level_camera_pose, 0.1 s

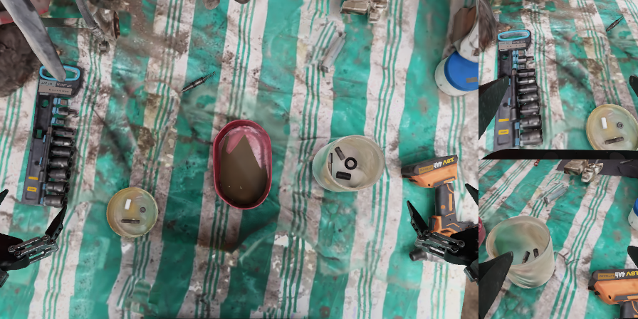R 335 630 2, -21 59 78, 96 -2 27, 101. L -327 638 -6, 22 60 77, 97 -3 -25, 101. Camera 856, 1 100 9, 100 -1 0
R584658251479559578596498527101 L418659248522560577597497475101

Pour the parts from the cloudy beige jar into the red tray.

R582660253477559577596498529061
